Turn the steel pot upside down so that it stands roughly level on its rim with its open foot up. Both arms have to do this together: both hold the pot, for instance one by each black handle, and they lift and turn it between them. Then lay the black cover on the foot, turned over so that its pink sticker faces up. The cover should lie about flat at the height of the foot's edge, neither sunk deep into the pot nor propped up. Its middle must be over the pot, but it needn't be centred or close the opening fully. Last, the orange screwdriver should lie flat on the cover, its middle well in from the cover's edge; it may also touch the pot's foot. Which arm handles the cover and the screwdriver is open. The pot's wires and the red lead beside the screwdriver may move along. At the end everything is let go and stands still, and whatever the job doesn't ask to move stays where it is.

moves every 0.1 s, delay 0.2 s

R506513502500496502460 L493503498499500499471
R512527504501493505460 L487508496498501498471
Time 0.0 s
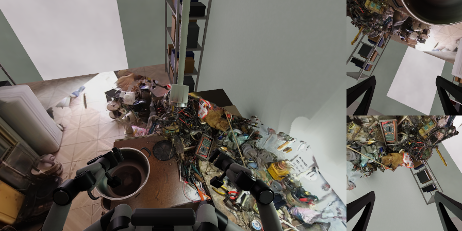C545 R564670358500562579414460531089e600701268 L437669358499561579413539469089e399700270

R517535505500493507460 L482510494498500498484
R511523502500495505460e490521494 L488509496
R508523500500495505461e490521496 L489509496499500498500e505512498
R508527500501494505477 L485511495498500498500e506514497
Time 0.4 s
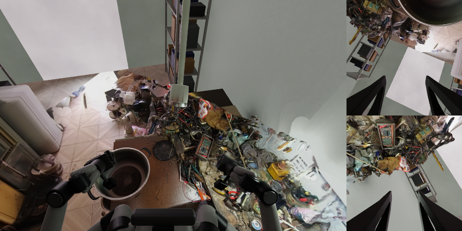C545 R567680360490561579413457522030e597707264 L433670356500562579414540469058e400702268

R510535500499493507500 L482509493499500498500
R506524499499495506500 L490506496
R504522502500496506500 L488508496499500498500
R504529507500495506500 L486512495
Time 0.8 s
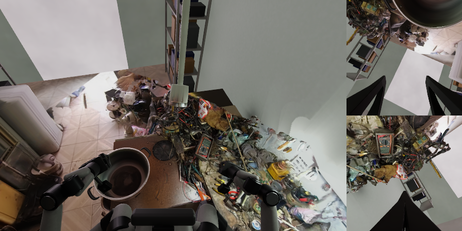C545 R570692360480561577413453514000e593714262 L427673354502563578415542469059e402707266

R505535508499494507500e488523507 L482513493498499498500
R503519505501496505500e491518507 L489509496
R499515510502498505500 L489510496498500498500
R496522516501497506500 L486512495
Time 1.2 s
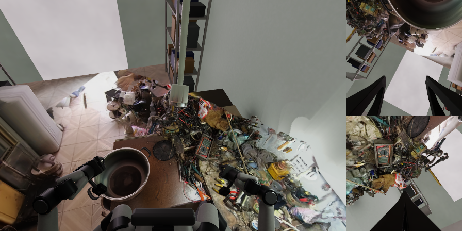C545 R572704362470561573415447509000e590720263 L422676352503563577416543468059e405709263

R494530518499495506500 L482514494499499498500
R496516512500496504500 L489510496
R494513514500497504500 L489510496499499499500
R492519519500498505500 L487512496498500499500
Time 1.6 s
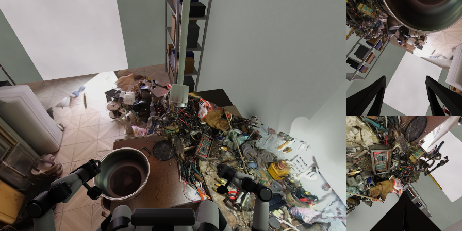C545 R570714368463560571418443505000e587726268 L417680350505564577417545468059e406711261

R489525522499498506500 L483515495498499498500
R493513515500499504500e499504509 L489511497
R492511516500499503500e501502509 L489511497499499499500
R489517521499499503500 L488514497499500498500
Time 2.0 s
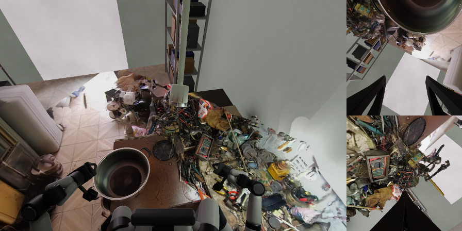C545 R567722375458559569421439504000e586730273 L412684349505565576418546466059e408713259

R484522524498498505500 L484516496499499497500
R492511517500500504500 L490511497
R490510518500500504500 L492511498499500499500e502499493
R485514523499500504500 L491514498499500498500e503499492
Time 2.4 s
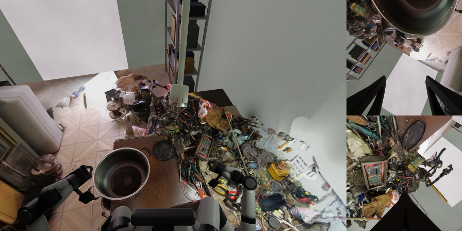C545 R563730382456560567422438504000e585731278 L406688347506566575420548464059e410715257

R481518526498500504500 L487516497
R489509518500501503500 L493511498499501499500
R488509517500501503500 L492512497498500498500
R483515522499501503500 L491515497498500498500
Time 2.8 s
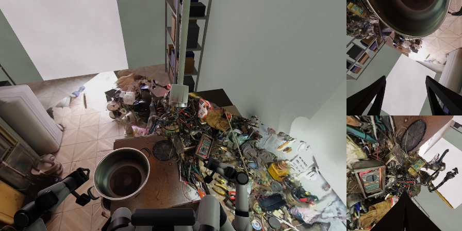C545 R558737391454560566423436505000e583734284 L402693346506566575421549463059e411715255

R477518525498500503500 L488519497498499497500
R487509517 L493512498
R486508517500501503500 L494512498499500498500
R482514521499502502500 L493515497499500498500
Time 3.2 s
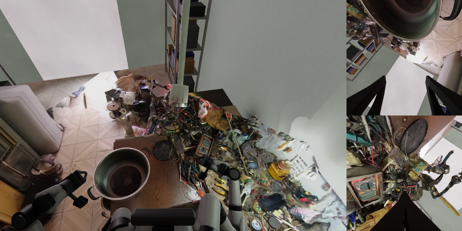C545 R551744398454561565424435507000e580736290 L398698345507568573423550460059e412716254

R475518524498501502500 L489519496498499498500
R485509517 L494512497
R485508517499502502500 L495513498499499498500
R480514521498502502500 L494517497498499497500
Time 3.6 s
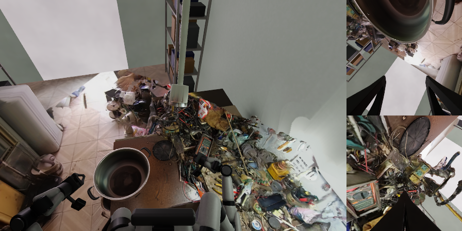C545 R545750406455562564424436510000e576737296 L394703344507569572425551458059e413718254

R473518523497501502500 L492520496498499497500e503501495
R483509517 L495512498
R482506517500502501500 L497514498498500498500
R478512520499502500500 L496518497497500498500
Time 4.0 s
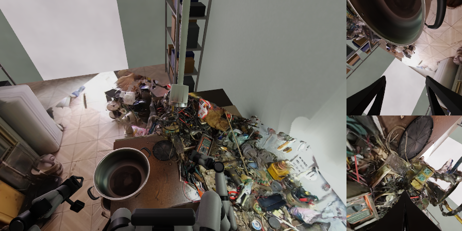C545 R539756413457564563425436514000e572738302 L391709343508570571427553456059e414719253

R470516521498501501500 L494521496497499497500
R481508516 L497514497
R480507516499502501500 L498514498498500498500
R477513520498503500500 L498517498498500498500
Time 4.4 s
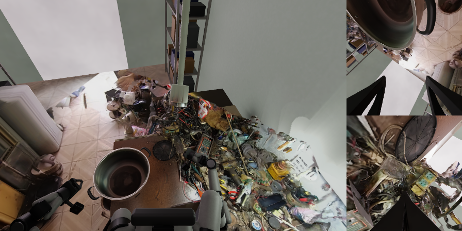C545 R531762421459566563424437517000e566738309 L388716342509573568430553452059e415720252

R469516521498502500500 L497521497497499497500
R480508516 L498514498498499497500
R480507516499502501500 L499514499498500498500
R477513519499503500500 L500518498497500497500
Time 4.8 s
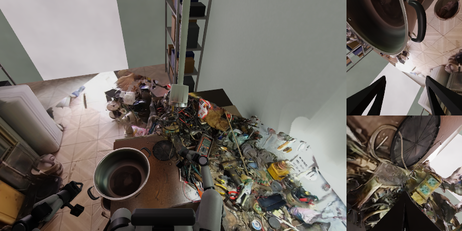C545 R524768427463568563424439521000e561737314 L387722341510575565433553449059e417721252

R470517518498502500500 L500520498497499497500
R477510513499502500500 L500513499
R482505512500502500500 L501512499498500498500
R481507510500501499500 L502510500e499498498
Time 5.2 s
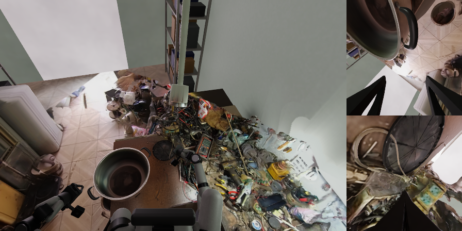C545 R517774434467571563424441526000e556735320 L386729340511577562435553445059e417722251

R480508508 L502511500498501498500
R482505506499500500500 L502510499498500498500
R487503506 L502508500
R487502505 L502506500498500499500
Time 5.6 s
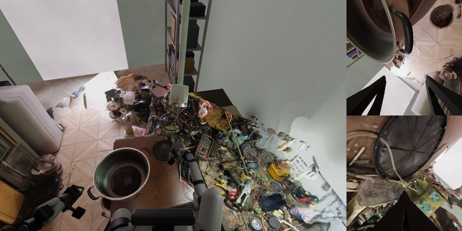C545 R512778437470572563423443528000e552734324 L386732339512578561437554444059e418723251

R489503503500501500500 L502505501
R489503502 L501505501
R488503502 L501506500
R489504502499500500500 L502506500499501499500
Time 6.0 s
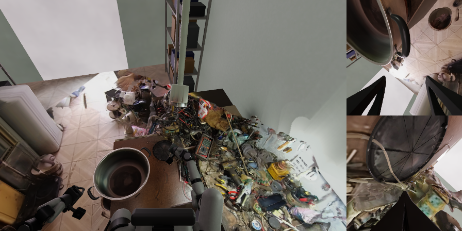C545 R509779439472572563423444529000e549733326 L386734339513579560438553443059e418723251

R490501503 L502504501
R492499502 L501502501
R495499501 L502501501
R495499500 L502501501
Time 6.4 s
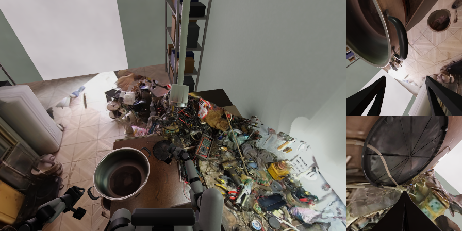C545 R508781440472573562422445530000e548732327 L386736339513580559438553442059e418723251

R495499500 L502501501
R495499500 L502501501
R497499500
hold
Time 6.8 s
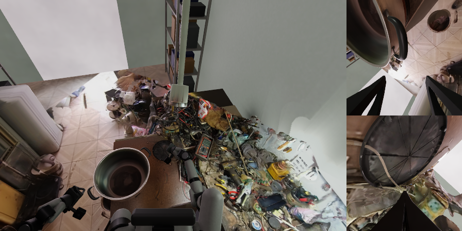C545 R507781440472573562423444530000e547732328 L386736339513580559438553442059e418723251

hold
hold
R487506504499503497500 L507509503498501499482
R474512509498507495500 L514518505497501497482
R472510507498506496500 L513515505498501497491
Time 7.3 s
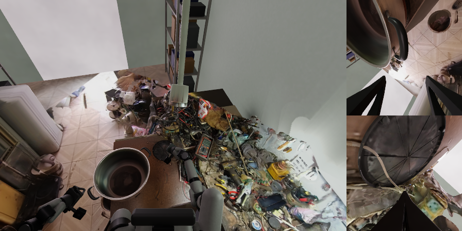C545 R506781441473573563423445531000e546731328 L386737339514580558438553442054e418723251

R481511506499505496500 L510513506499500497500
R490518506499506495500e489483516 L512516508498501497500
R493523502498504497500e494481517 L512517509
R495518501 L508514509
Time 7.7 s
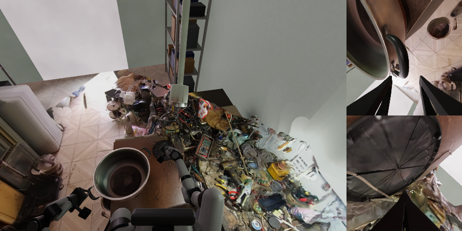C545 R497788444485576564422451540000e538727333 L393746341520582554438553442040e420726252

R500510503 L506513509
R501507502 L505512509
R502505501e500488509 L502505506
R504506499e503489508 L501499503
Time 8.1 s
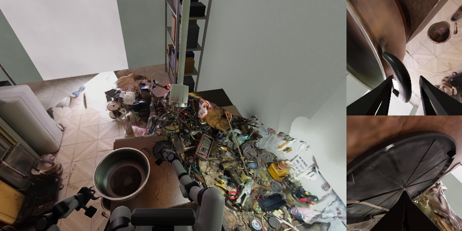C545 R494794443485576563422452540000e535722338 L395752344520582553439553441040e422729254

R504505498 L500498501
R508508495 L500498501500500500460
R508511491 L499498501500500500460
R506510491 L499498501500500500475
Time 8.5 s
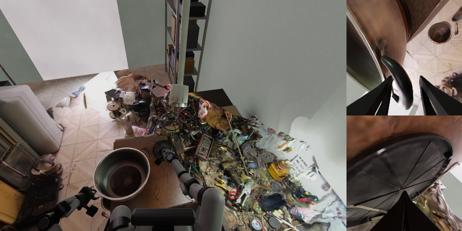C545 R493794444484575564423450540000e535720340 L396753345520582553439553441032e423731255

R507511490 L499499500500499500485
R508512489498501498500 L499499500500499500485
R508513488497501498500 L500500500500500500485
R508512490497501499500
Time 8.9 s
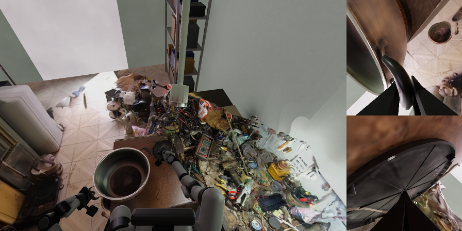C545 R494795442484574565423449538000e537722338 L396753345520582553439553441015e423731255

R508511492497501499500
R508511493498501498500
R508511493498501498500
R507511493497501498500
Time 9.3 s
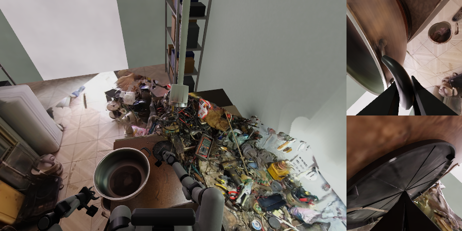C545 R494795441483574565423449538000e539724336 L396753345520582553439553441015e423731255

R507511493497501498500
R507511494497501498500
R506510494
R506510494
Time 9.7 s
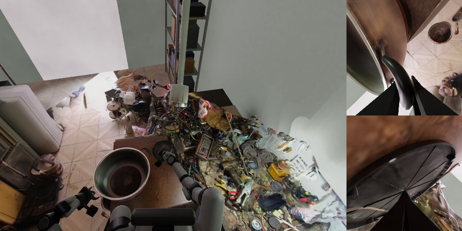C545 R494795441484574565423449539000e539724336 L396753345520582553439553441015e423731255

R506509494
R506509494
R505509494
R505509495
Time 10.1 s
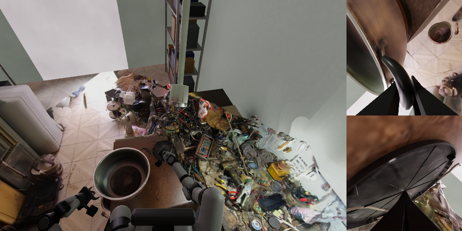C545 R494795441484574565423450539000e539724336 L396753345520582553439553441015e423731255

R505509495e503498501
R505509495
R505509495
R504509495
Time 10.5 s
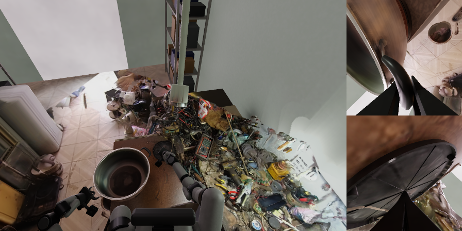C545 R494795441485574565423450539000e540724336 L396753345520582553439553441015e423731255

R504509495
R505509495
R504509495
R504509495
R504509495
R506509488
R507510481
R507510477
R506510477
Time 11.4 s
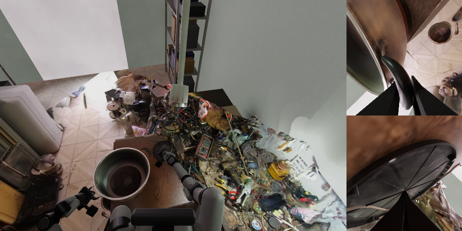C545 R495795440485574565423450539000e542725335 L396753345520582553439553441015e423731255

R506510476
R505510475
R505510474
R504510473
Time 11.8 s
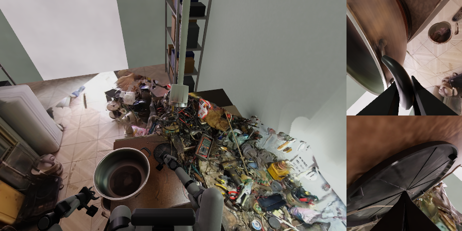C545 R497795433485574565423450540000e548730328 L396753345520582553439553441015e423731255

R504510472
R504510471497499499500
R504510469497499499500
R504509468497499499500
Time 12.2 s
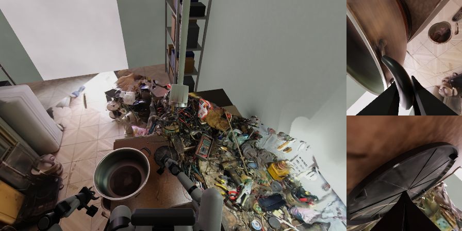C545 R499795424486574565423450539000e556734320 L396753345520582553439553441015e423731255

R504509466
R504509465
R504509463
R500500500500500500500
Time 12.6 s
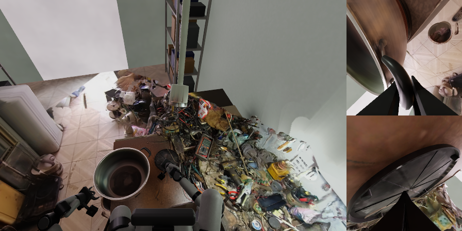C545 R501795416486575565422452539000e562736314 L396753345520582553439553441015e423731255

R500500500
R499500506
R497499508
R496498507
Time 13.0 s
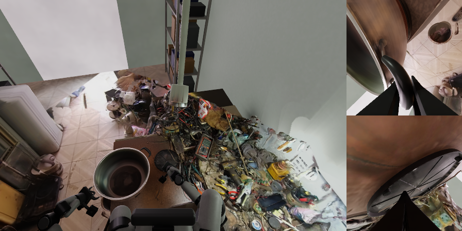C545 R503795412487575565421452539000e564736310 L396753345520582553439553441015e423731255

R496498507
R496498505
R497498503
R497499497499500501500
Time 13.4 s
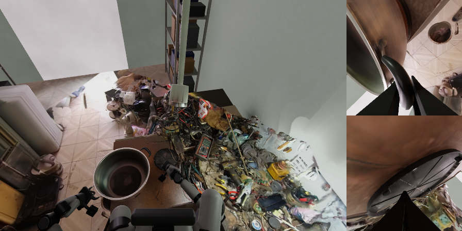C545 R502795413487575565421452539000e563736312 L396753345520582553439553441015e423731255

R496500491
R497501487499500502500
R497503485
R496504483498500502500
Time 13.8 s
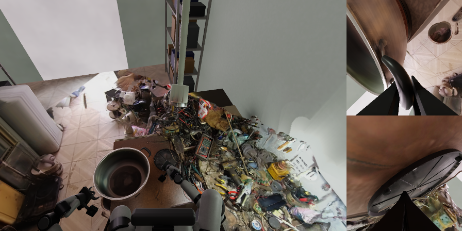C545 R503795412487575565422452540000e564736311 L396753345520582553439553441015e423731255

R495505482497499502500
R498504472
R500504463
R502504459
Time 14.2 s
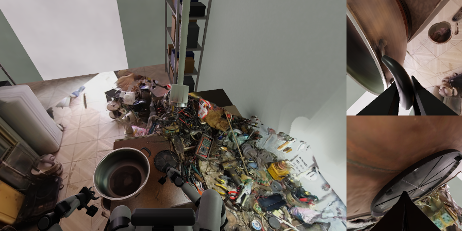C545 R503795406486576564423451541000e567737306 L396753345520582553439553441015e423731255

R504504460
R503504473
R502504472498499499500
R504503465
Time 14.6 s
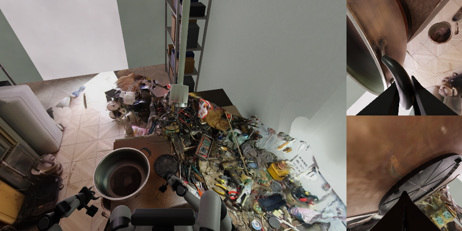C545 R504795394486576564423451541000e573736298 L396753345520582553439553441015e423731255

R502504468e509499478
R500483487497494495500e511493497
R500463500495489490500
R501449520498486488500
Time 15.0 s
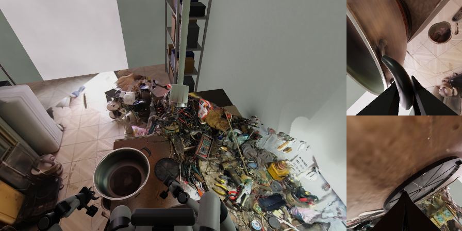C545 R506795383487578562421454540000e577734294 L396753345520582553439553441015e423731255

R501439541502486490500
R498456532503493495500
R496473520505499500500
R492487508503500503500
